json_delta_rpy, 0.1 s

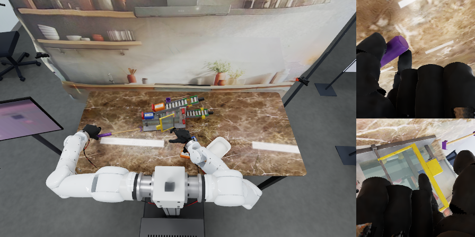R 387 19 135, 2 94 -34, -100 4 4, 47, tips -4 -111 212, 8 -175 198, -24 -127 100, -12 -128 91, 9 -120 81. L 431 549 43, 2 -20 -98, 99 17 -1, 22, tips -27 121 204, -8 141 185, -28 125 101, -16 123 93, 2 118 87. Camera -164 -33 1264, 53 1 -85, 3 -100 0

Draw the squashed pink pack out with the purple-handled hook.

{"right": {"grip": 0.51}, "left": {"position": {"x": 4.4, "y": 3.0, "z": 0.0}, "rotation": {"roll": 0.3, "pitch": -0.1, "yaw": 1.2}, "grip": 0.00}}
